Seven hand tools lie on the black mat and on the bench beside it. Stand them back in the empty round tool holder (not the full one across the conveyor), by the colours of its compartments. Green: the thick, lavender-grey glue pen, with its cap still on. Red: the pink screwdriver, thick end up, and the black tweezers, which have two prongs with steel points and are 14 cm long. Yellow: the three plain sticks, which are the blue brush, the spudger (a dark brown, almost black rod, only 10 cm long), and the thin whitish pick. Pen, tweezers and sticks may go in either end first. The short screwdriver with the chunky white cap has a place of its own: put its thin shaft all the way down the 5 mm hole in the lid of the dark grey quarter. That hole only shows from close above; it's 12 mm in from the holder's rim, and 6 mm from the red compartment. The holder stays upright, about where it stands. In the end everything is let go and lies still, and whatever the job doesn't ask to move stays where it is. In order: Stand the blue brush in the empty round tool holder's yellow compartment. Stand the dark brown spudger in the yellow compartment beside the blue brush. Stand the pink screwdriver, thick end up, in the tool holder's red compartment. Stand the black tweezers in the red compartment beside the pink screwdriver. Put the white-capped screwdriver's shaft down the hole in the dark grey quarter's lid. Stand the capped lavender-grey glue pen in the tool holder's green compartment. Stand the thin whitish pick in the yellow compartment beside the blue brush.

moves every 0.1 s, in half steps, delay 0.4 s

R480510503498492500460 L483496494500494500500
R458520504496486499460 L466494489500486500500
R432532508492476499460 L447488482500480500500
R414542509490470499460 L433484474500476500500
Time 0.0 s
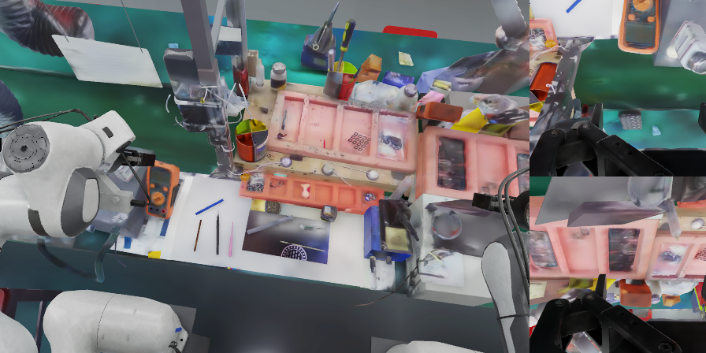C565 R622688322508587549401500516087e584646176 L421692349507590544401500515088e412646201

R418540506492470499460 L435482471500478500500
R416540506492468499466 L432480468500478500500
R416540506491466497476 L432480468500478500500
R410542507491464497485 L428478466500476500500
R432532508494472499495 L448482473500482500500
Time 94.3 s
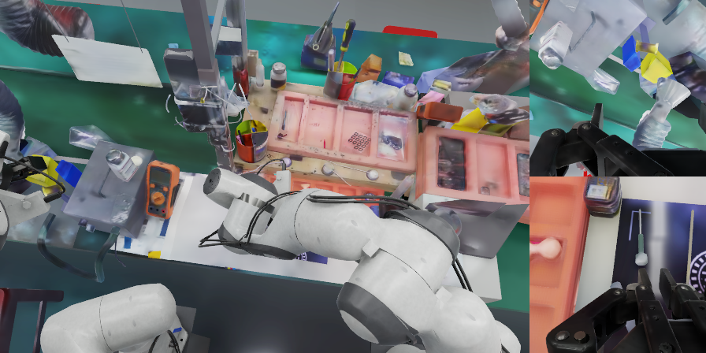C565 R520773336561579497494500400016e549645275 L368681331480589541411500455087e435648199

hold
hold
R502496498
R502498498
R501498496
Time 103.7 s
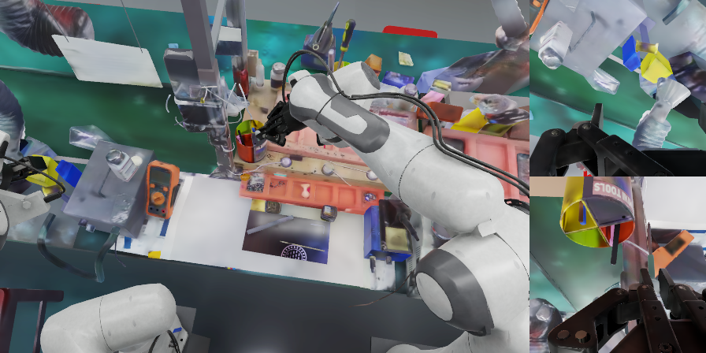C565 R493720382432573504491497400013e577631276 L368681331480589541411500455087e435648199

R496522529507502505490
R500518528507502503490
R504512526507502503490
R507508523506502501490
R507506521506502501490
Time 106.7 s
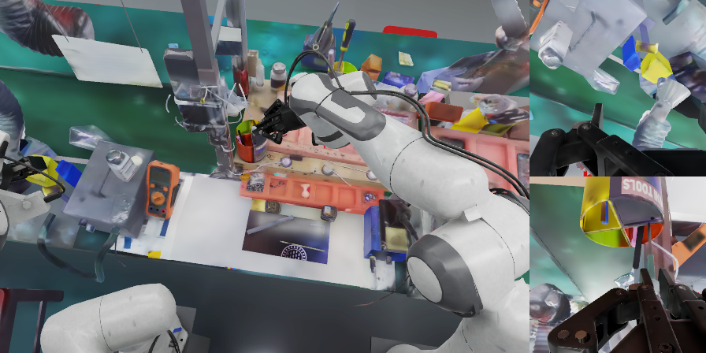C565 R490725389427567509490502401013e576635281 L368681331480589541411500455087e435648199

hold
hold
hold
hold
hold
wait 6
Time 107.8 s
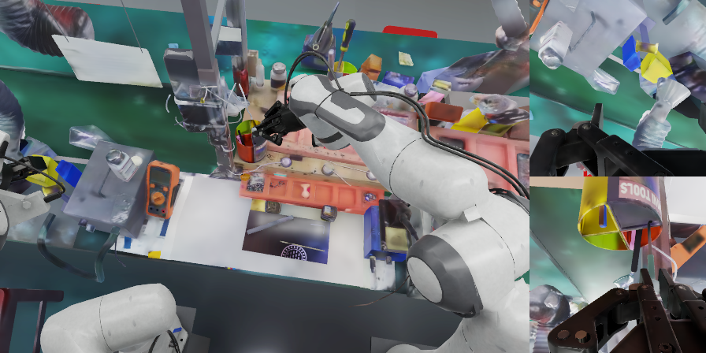C565 R490726388427568509490502400013e576635281 L368681331480589541411500455087e435648199

hold
hold
hold
hold
R500502500
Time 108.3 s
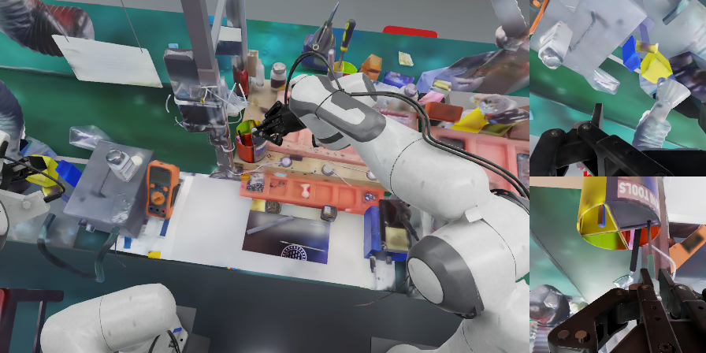C565 R491725388427568509490502400013e577635281 L368681331480589541411500455087e435648199

R500504500
R500504500
R500506500
R498506500
R498506502
R498508502
R498508502
R496510503
R497514505
R497516505
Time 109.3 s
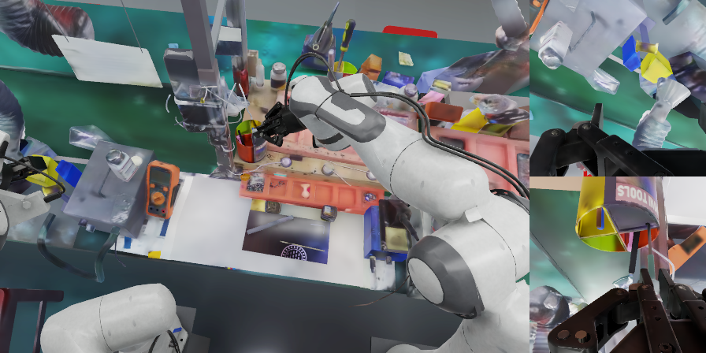C565 R491726388427568509490502400013e577635281 L368681331480589541411500455087e435648199

R497520505
R497524505498500500490
R495526505
R495528507
R493528507
R493528507
R493528509496500503490
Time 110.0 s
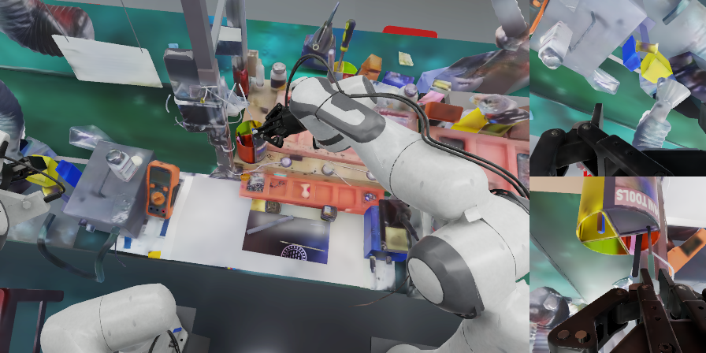C565 R491727387427568509490502400013e576635281 L368681331480589541411500455087e435648199

R493526509
R493526509
R493524509
R493524509
R493522509
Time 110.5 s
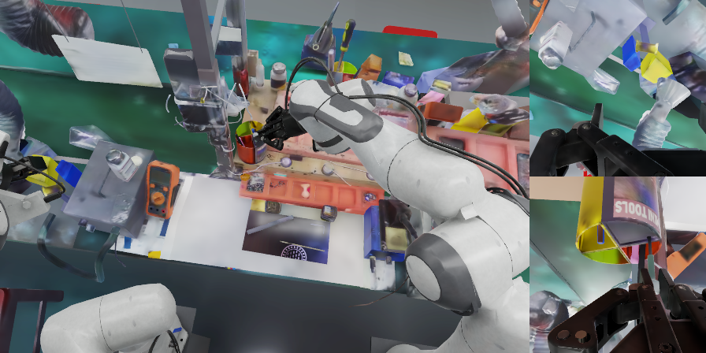C565 R491731387427568508490501400013e576636282 L368681331480589541411500455087e435648199

R493520509
R493518509
R493514509
R491512509
R491510509
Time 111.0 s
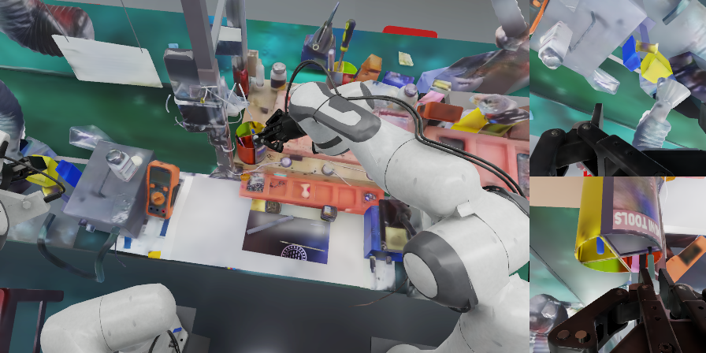C565 R492734387427568507490500400013e576637283 L368681331480589541411500455087e435648199

R491510509
R494508511
R494504511
R496502511
R497502509
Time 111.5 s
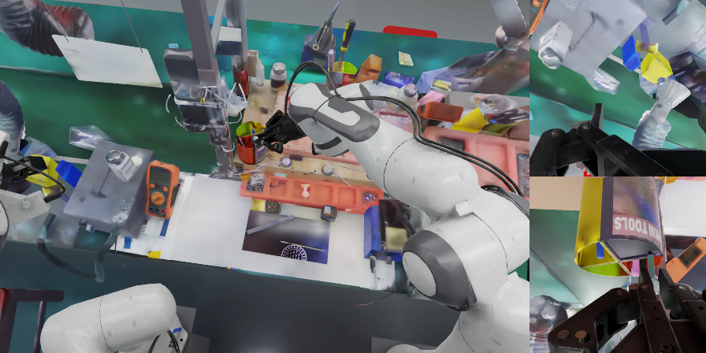C565 R491735387427568507490500400013e576637284 L368681331480589541411500455087e435648199

R499502504
hold
hold
hold
hold
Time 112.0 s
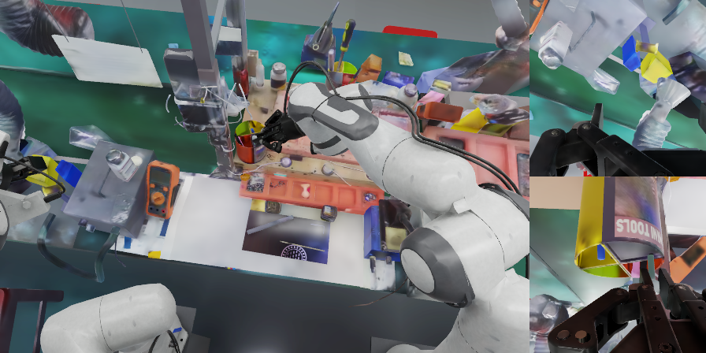C565 R490735388427568508490500401013e575638285 L368681331480589541411500455087e435648199

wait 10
R502502498500500500514
R502500498500500498510
R502500498500500498510
R500496498
R514478496
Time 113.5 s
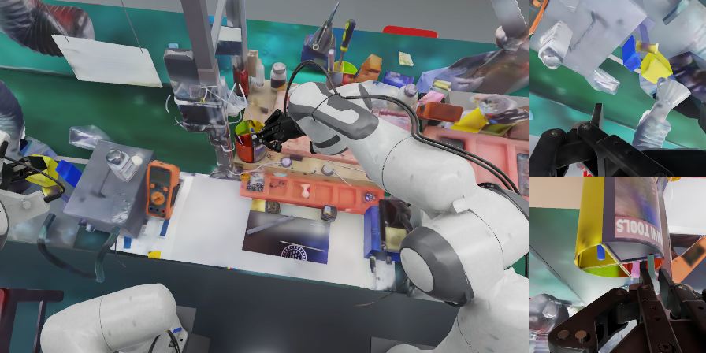C565 R490736388426567508490500400013e575639285 L368681331480589541411500455087e435648199

R527462492
R547448475501496490500
R562438454500494484500
R562438444497496482500
R560444424494498477500
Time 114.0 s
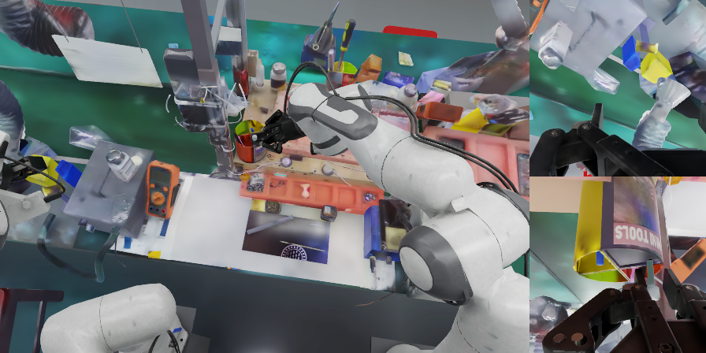C565 R491737388427568507490500400023e576638285 L368681331480589541411500455087e435648199

R559454410494496471500
R553466411494496471500
R542482405495496464500
R531498398496494458500
R518502418497498468500
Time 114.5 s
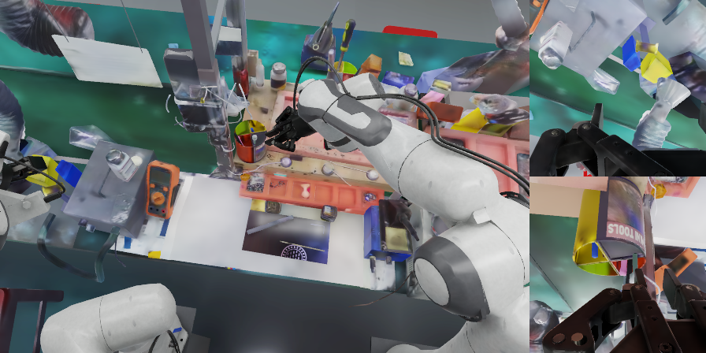C565 R500730383433575504496502400023e579633278 L368681331480589541411500455087e435648199

R508510418499498466500
R508520420500496462500
R507516438502498469500
R498520436503498467500
R496526432505498465500
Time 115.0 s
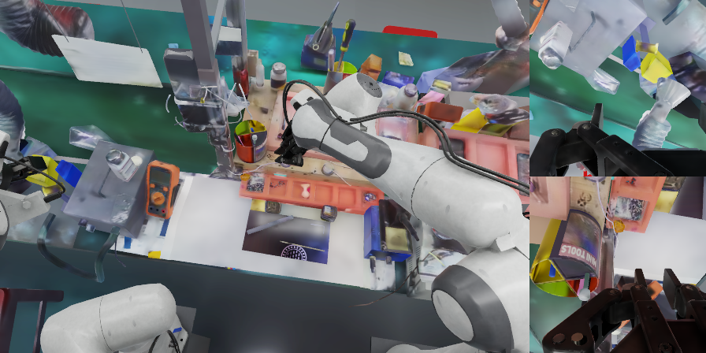C565 R506730368451587498503499400023e580627268 L368681331480589541411500455087e435648199

R496518444504500471500
R487524439505498467500
R483528438507496463500
R486520449506498471500
R474528447505496469500
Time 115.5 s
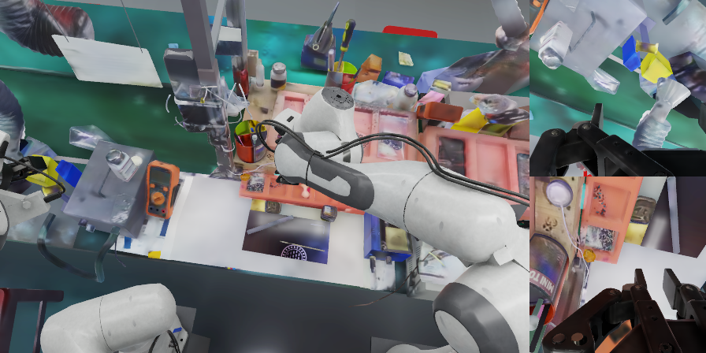C565 R507737356473596495510497401023e579626265 L368681331480589541411500455087e435648199

R470538450505494465500
R475530465504498471500
R459538468505496469500
R451542471507494465500
R455530482506498471500
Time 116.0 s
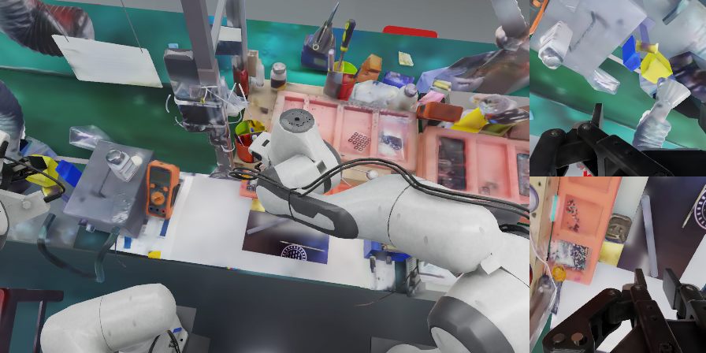C565 R506743345494600496516497401023e575626263 L368681331480589541411500455087e435648199

R443538482507496469500
R435544485509494464500
R445534494508496473500
R432542492510496470500
R428546493509494466500
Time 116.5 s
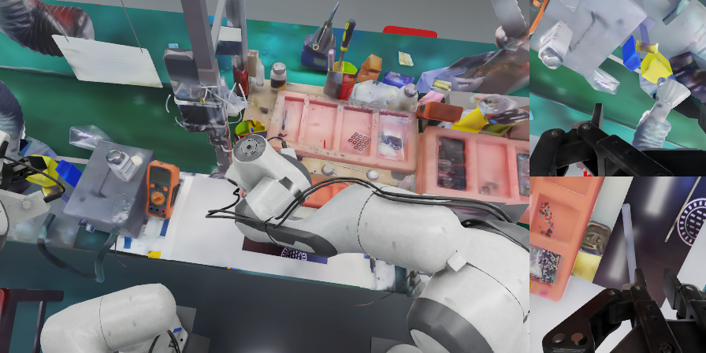C565 R502752337516599497523494403023e568630266 L368681331480589541411500455087e435648199

R437536497510496472500
R425542497510496470500
R427544499512496470500
R429540500512496472500
R431540500512496474500
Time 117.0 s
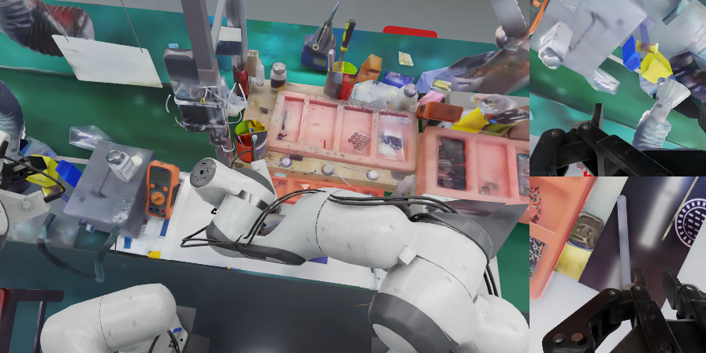C565 R495760332537593502528490405023e556638271 L368681331480589541411500455087e435648199

R438534503511496478500
R444526506511498482500
R451520507512500486500
R459512508511500490500
R463510508511502492500
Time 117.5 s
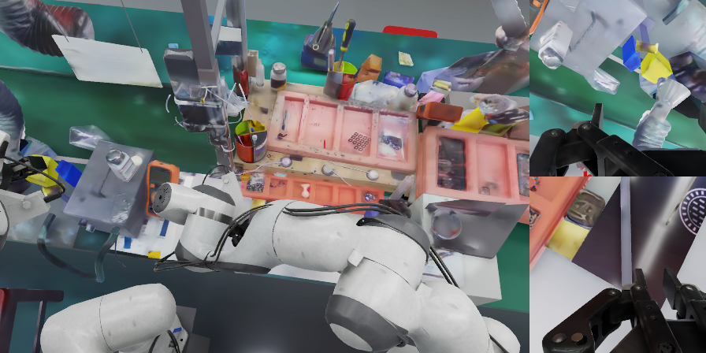C565 R486767329553584507533487406023e542651273 L368681331480589541411500455087e435648199

R466508505511502492500
R466506505511500492500
R466508503511500492500
R468506503509500495500
R472504502510500497500
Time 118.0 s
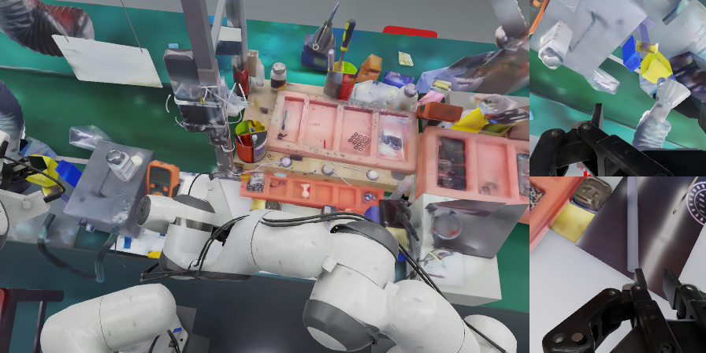C565 R481772329561579510535485407023e534661274 L368681331480589541411500455087e435648199

R476500504508502499500
R481496505508502501500
R482494505508502501500
R484494504508502501500
R484494502508502501500
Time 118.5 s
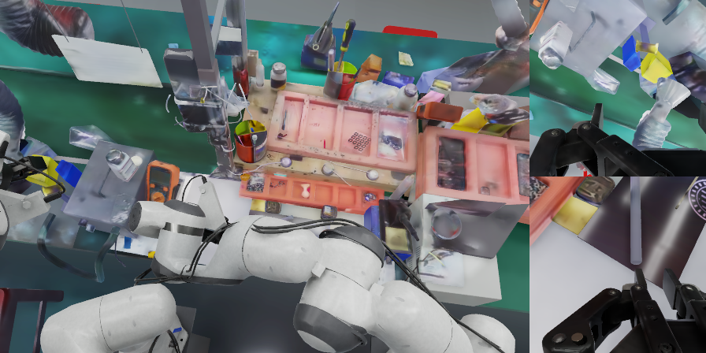C565 R479774328564576512535485408023e531666273 L368681331480589541411500455087e435648199

R486496502506502501500
R490498499
R496500501
hold
hold
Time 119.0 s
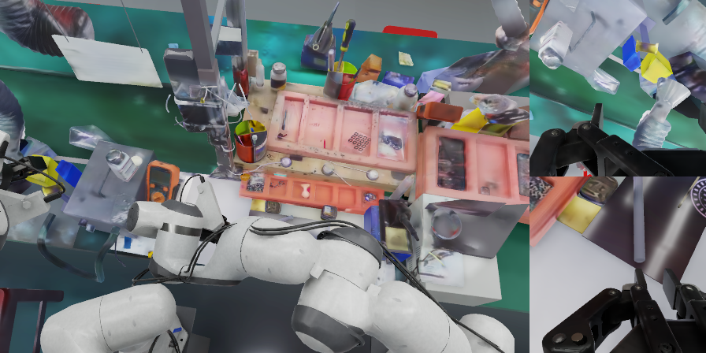C565 R478773329564576513535486407023e530668273 L368681331480589541411500455087e435648199

hold
hold
hold
hold
R519504505500500502504
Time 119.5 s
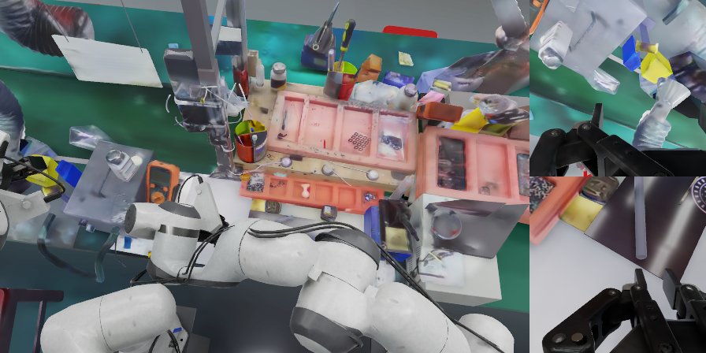C565 R477773329564576514534488407023e529668273 L368681331480589541411500455087e435648199

R538508513
R558512520503500504500
R566514523503500506500
R561506515501500506500
R552506506501498508500
R541506502501498508500
R534508497503498508500
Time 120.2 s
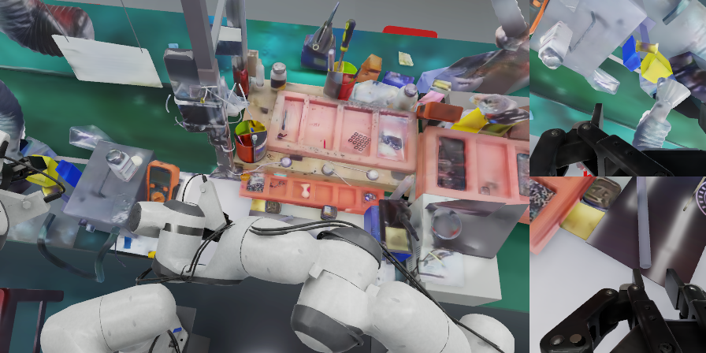C565 R480775332565575514534489406027e530668273 L368681331480589541411500455087e435648199

R525510494501498508500
R519512493501498506500
R513514494501498506500
R510508497501498506500
R508508497501498506500
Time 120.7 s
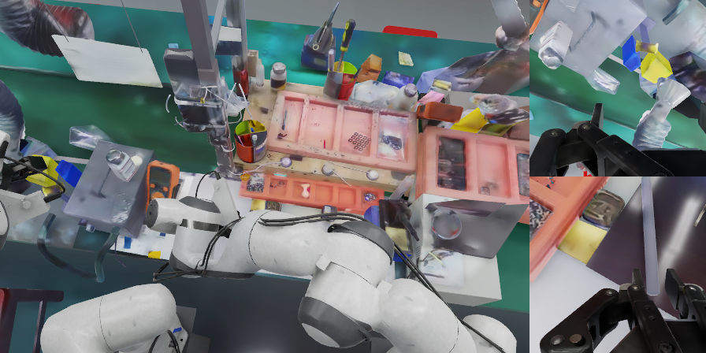C565 R487778335564576515533490406027e533664275 L368681331480589541411500455087e435648199

R506508497
R506510497
R506510497
R506510499
R506508499
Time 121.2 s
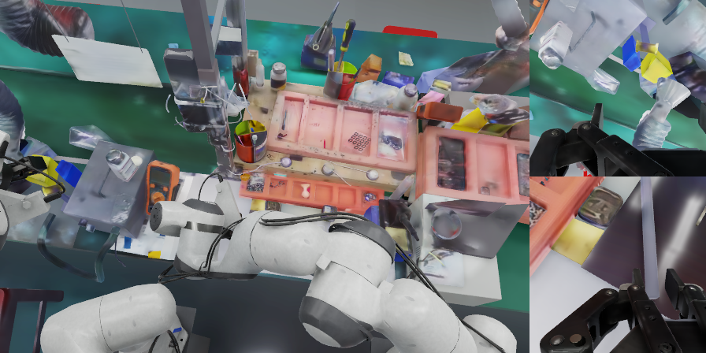C565 R489780334563576515534491406027e534663275 L368681331480589541411500455087e435648199

R504506499
R504506499
R504504499
R504504499
R504502499
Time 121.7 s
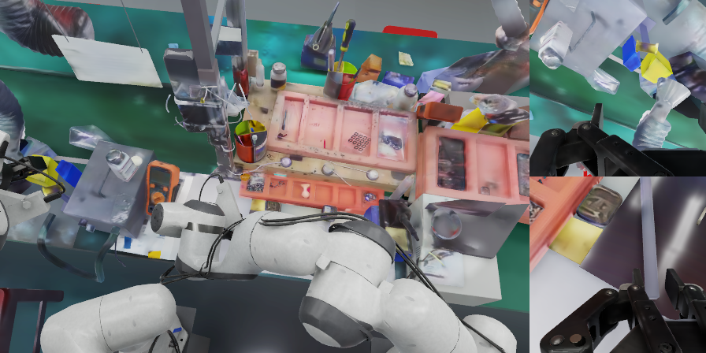C565 R489781334563576516534491406027e534663275 L368681331480589541411500455087e435648199

R506498497
R504496497
R504496497
R502496498
hold
hold
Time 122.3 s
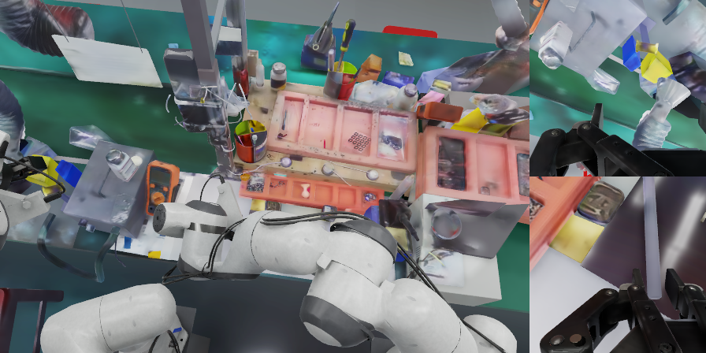C565 R489782334562577516534492406027e534662275 L368681331480589541411500455087e435648199

hold
hold
hold
hold
hold
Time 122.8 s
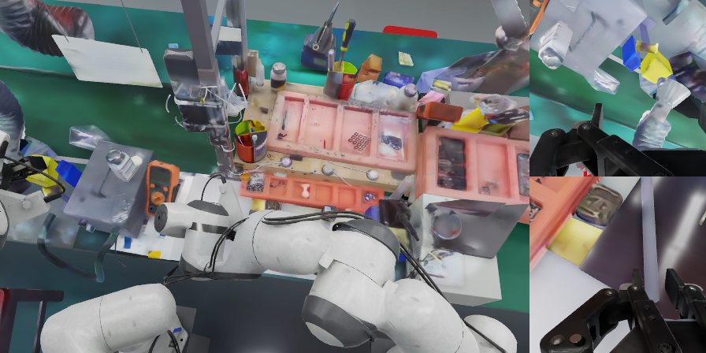C565 R490782334561577516535492407027e535661275 L368681331480589541411500455087e435648199

R500500500500500500472
R500500500500500500473
R500500500500500500476
R500500500500500500486
R500500500500500500490
R500500500500500500490
R500500500500500500490
hold
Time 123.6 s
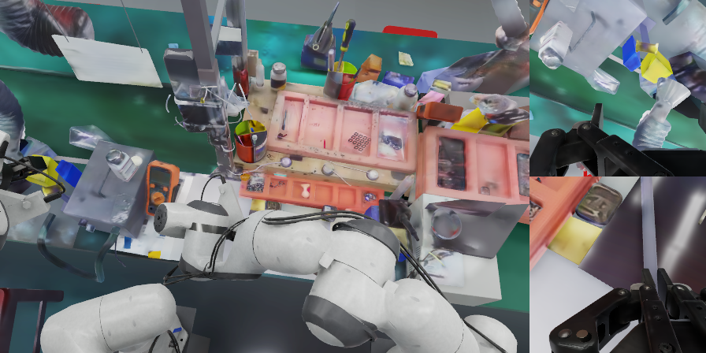C565 R490782334561577516535492407010e535661275 L368681331480589541411500455087e435648199

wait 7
R502474500500502502490
R504450499499502504490
R516412500498504516490
R532380495496504527490
R547358491494506539490
R558348485491506548490
R564352493488504552490
R563360499486502555490
R557376514486500557490
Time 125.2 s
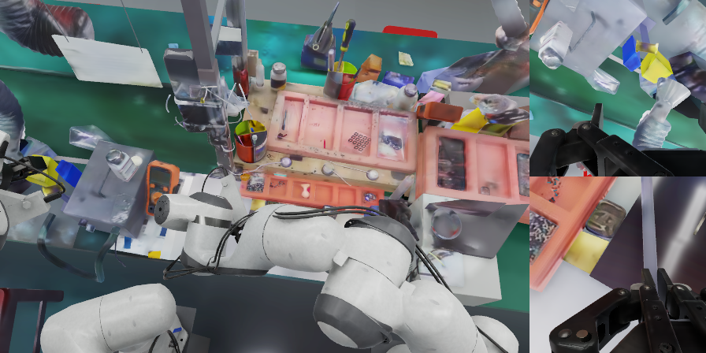C565 R490771336555582516533496406010e541653274 L368681331480589541411500455087e435648199

R546388525486500557490
R538400539486500557490
R528406550486498557490
R521410560486498557490
R516412568486498559490
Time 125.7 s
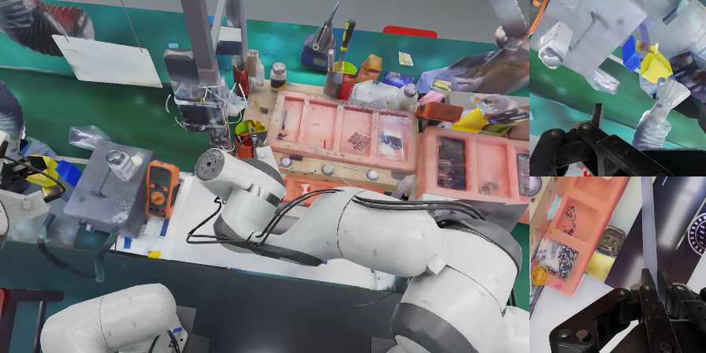C565 R498745340527596510529502404010e565631265 L368681331480589541411500455087e435648199

R511414577488496558490
R506414584490496558490
R501414591490496558490
R494414596490496558490
R490418597488494558490
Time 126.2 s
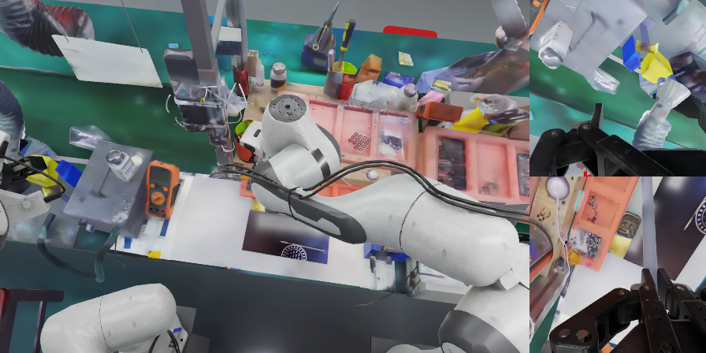C565 R505727350493600501525502403010e578624259 L368681331480589541411500455087e435648199

R484424599488494558490
R477434603488492558490
R472444607488492558490
R470462583492492544490
R465472588492492544490
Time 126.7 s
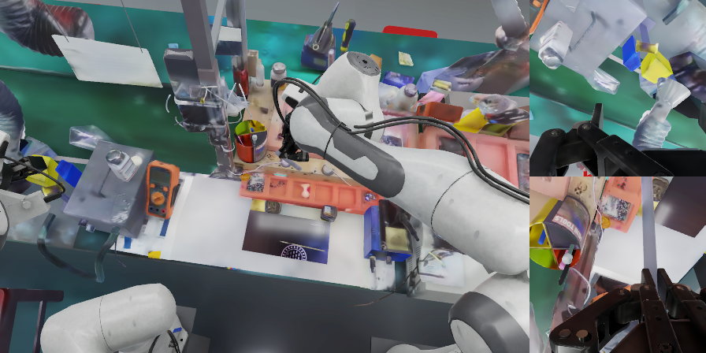C565 R509712365459591496520505402010e583624261 L368681331480589541411500455087e435648199

R457474591491492548490
R446482601490492554490
R445492605490492554490
R451500592495492545490
R450504582496492541490
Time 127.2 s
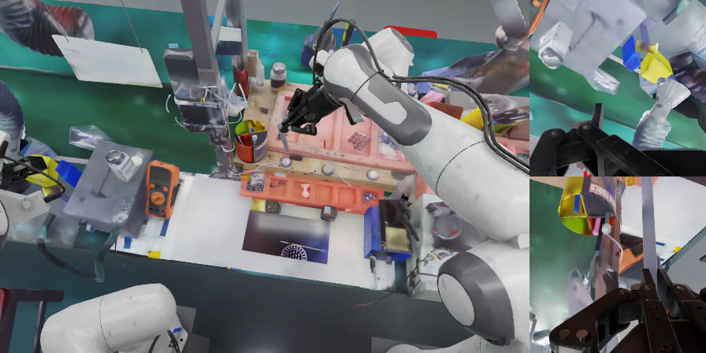C565 R508704378435575490517502402010e584629273 L368681331480589541411500455087e435648199

R452500570497494537490
R454494559499494533490
R461492552500494528490
R470490543504494524490
R473490538503494522490
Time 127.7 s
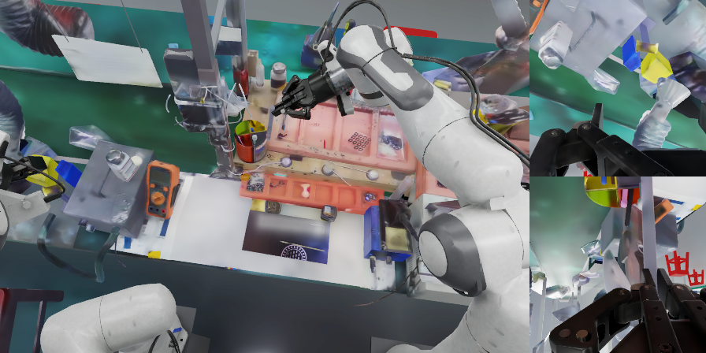C565 R502705392419556486516498401010e584638288 L368681331480589541411500455087e435648199

R477490534505494521490
R476492532503494520490
R476494530503494520490
R476494530503494520490
R480494527505494518490
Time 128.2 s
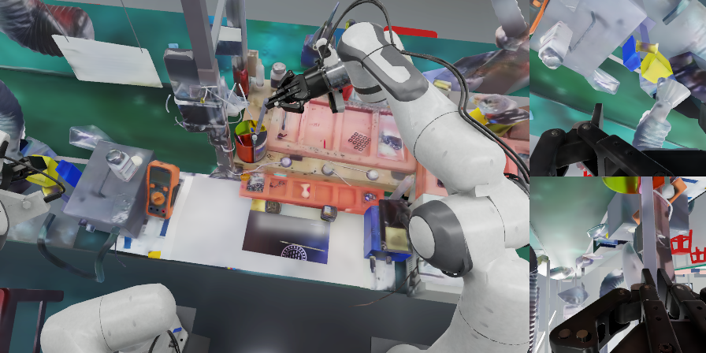C565 R498706398413547485515497401010e584645295 L368681331480589541411500455087e435648199

R483492523506494515490
R486490516506494513490
R488488512506494513490
R489488510506494511490
R489490510506494511490
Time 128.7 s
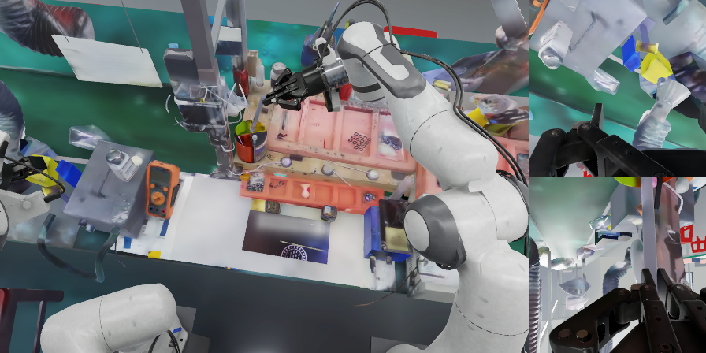C565 R496707401411542484515496401010e584649298 L368681331480589541411500455087e435648199

R492494511505494509490
R495498509505496505490
R497502507
hold
hold
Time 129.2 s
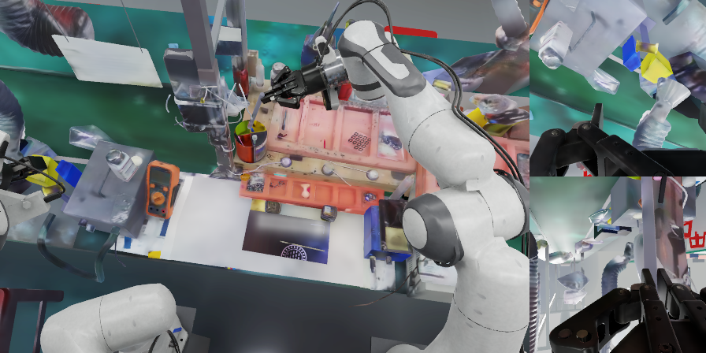C565 R495706402409539483517497401010e584651300 L368681331480589541411500455087e435648199

hold
R499498496
R501500496
R501500496
R501500496
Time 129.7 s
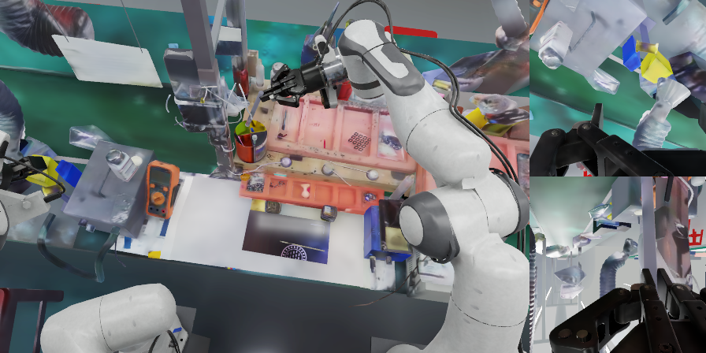C565 R494706403409537483518500402010e583653302 L368681331480589541411500455087e435648199

R501500496
R501500496
R501500496
R501500496
R501500496
R501500496
R501500496
R501500496
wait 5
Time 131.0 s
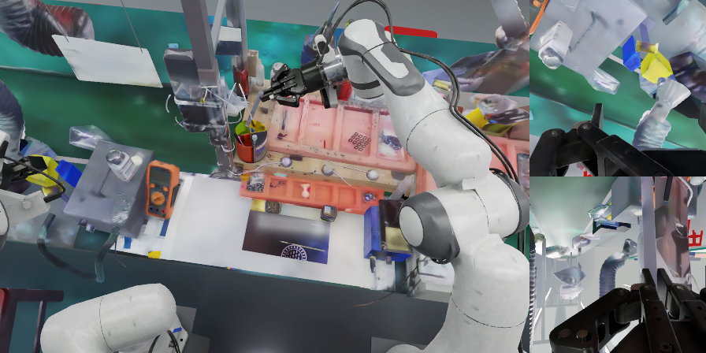C565 R494706403409538483519500402010e583653301 L368681331480589541411500455087e435648199

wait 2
R486504500
R473506496
R469526498
R472544504
R469560507502502490490
R465570509505502479490
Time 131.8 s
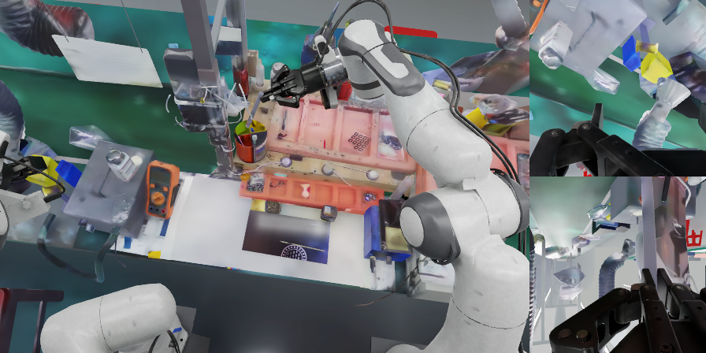C565 R494706402409538482519499402010e583653301 L368681331480589541411500455087e435648199

R456574506509500466490
R448574506510500456490
R450568505510500456490
R457560508509502462490
R468554513508502471490
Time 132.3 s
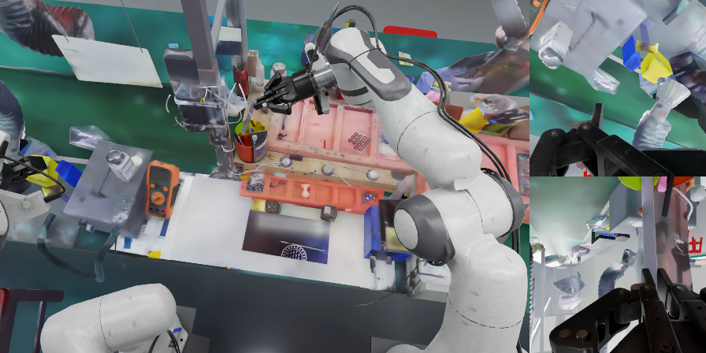C565 R489713401411543483518499402010e580653301 L368681331480589541411500455087e435648199

R482542517505502479490
R491540520502502488490
R495540519501502492490
R497540519501502494490
R494540517501502494490
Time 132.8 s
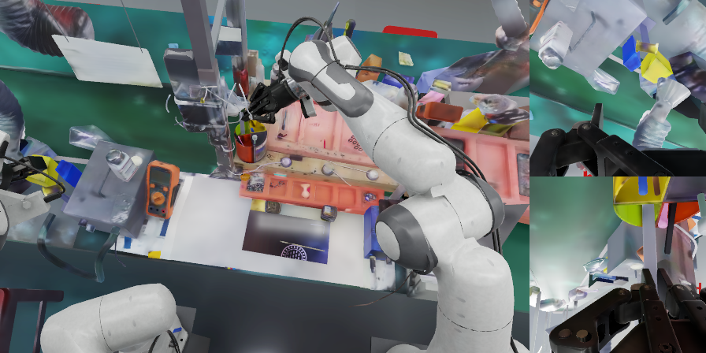C565 R481724398424563485519499402010e572654299 L368681331480589541411500455087e435648199

R492534515
R492532513
R492532513
R494532513
R494530513
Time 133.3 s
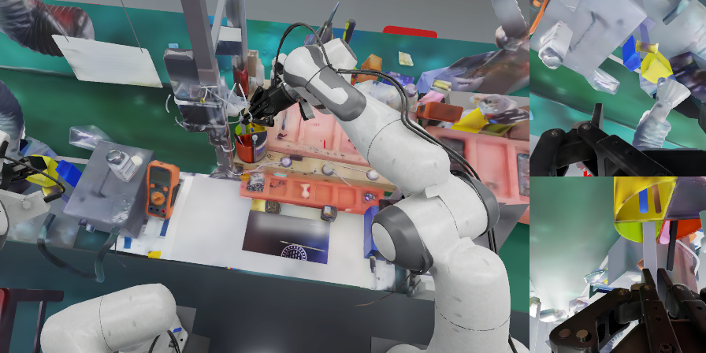C565 R482728398426566486518499402010e571655299 L368681331480589541411500455087e435648199

R494524511
R494520511
R494518511
R494516511
R494516511
